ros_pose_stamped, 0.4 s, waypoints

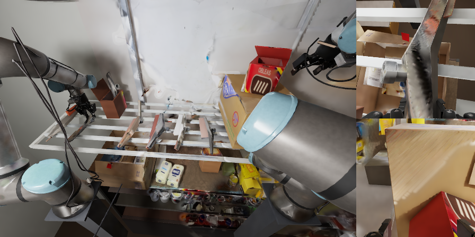R 366 -527 414, 48 -2 -88, 1 100 -2, 88. L 526 628 30, -18 -20 -96, -4 98 -19, 41. Camera -253 2 679, 76 2 -65, 2 -100 -1
right_pose: {position: {x: 0.3656, y: -0.5265, z: 0.4139}, orientation: {x: 0.003, y: 0.969, z: -0.011, w: 0.246}}
right_gripper: {position: 0.0876}
left_pose: {position: {x: 0.5255, y: 0.6280, z: 0.0299}, orientation: {x: 0.013, y: -0.990, z: 0.099, w: 0.094}}
left_gripper: {position: 0.0413}

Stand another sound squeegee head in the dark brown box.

left_pose: {position: {x: 0.5867, y: 0.6438, z: 0.1751}, orientation: {x: 0.118, y: -0.988, z: 0.056, w: -0.078}}
left_gripper: {position: 0.0013}
